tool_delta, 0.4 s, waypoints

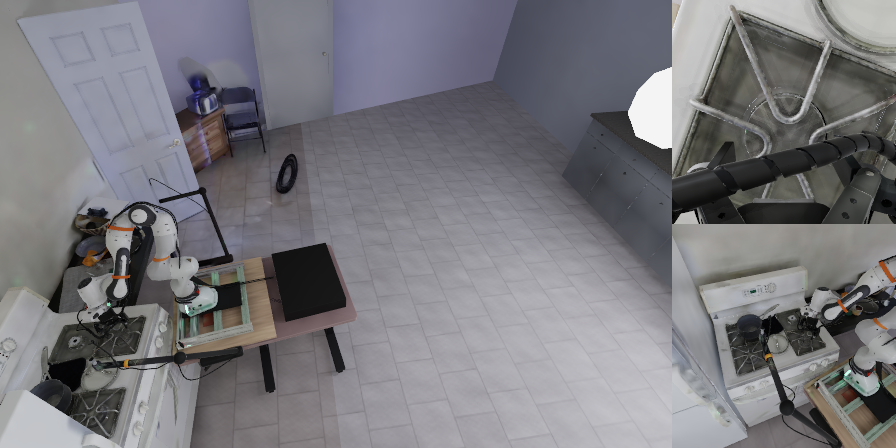R -1160 1723 937, 14 97 -21, -87 2 -48, 88. Camera 1767, 0 70 71, 100 0 0

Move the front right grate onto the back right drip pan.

R501504518498500500499
